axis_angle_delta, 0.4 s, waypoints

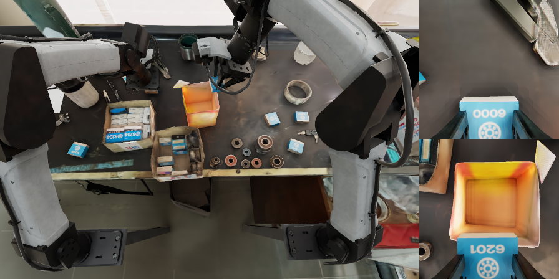R 397 -42 159, -8 42 -91, 98 19 0, 36. L 507 190 20, 42 -1 -91, -1 -100 0, 37. Camera 52 -2 548, 41 -3 -91, -2 -100 2

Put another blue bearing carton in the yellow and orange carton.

right position: -2.0 4.6 -0.9; rotation: -0.29 0.10 -0.95 2.4; gripper: 3.3
left position: 0.0 0.0 0.0; gripper: 2.8
